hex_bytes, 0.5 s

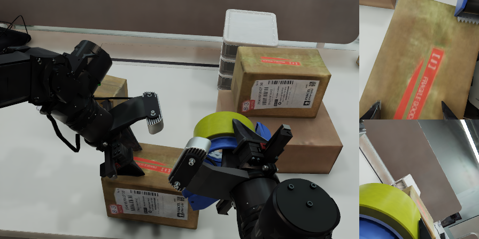R 88 362 360, -13 -4 99, 37 -93 1, 21. L -60 499 422, 56 83 9, 17 -1 -99, 56. Camera 623, 2 69 73, 100 -3 0

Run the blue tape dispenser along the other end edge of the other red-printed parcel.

82E7FF75C8048047FFFFF8047FF7FA8198007F758E
